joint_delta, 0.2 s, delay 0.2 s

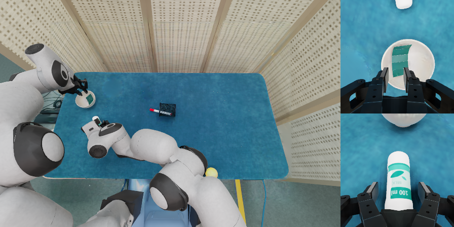R joints 35 70 33 -70 -104 155 40, 450 473 21, 51 48 -71, 68 -74 0, 60. L joints 27 34 1 -94 -1 127 129, 607 568 138, 0 0 -100, -56 83 0, 24. Camera 249 7 894, 36 4 -93, 13 -99 1

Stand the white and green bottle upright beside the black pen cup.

R499498500499498501500501 L501500499500500500500499
